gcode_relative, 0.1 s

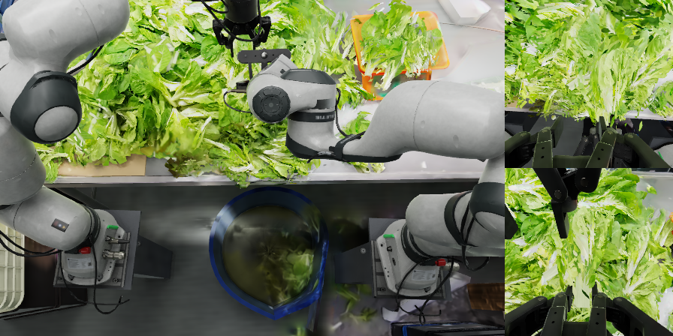R 387 -17 276, 60 5 -80, 8 -100 0, 28. L 434 32 348, -23 -3 -97, 10 -100 0, 54. Camera -152 -13 1193, 31 1 -95, 3 -100 0

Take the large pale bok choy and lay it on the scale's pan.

T1 G91 G1 X8.4 Y-25.0 Z-1.0 A0.0 B0.0 C-0.7 S27.8
T2 G91 G1 X-3.6 Y19.7 Z2.2 A0.2 B-1.9 C0.1 S53.1
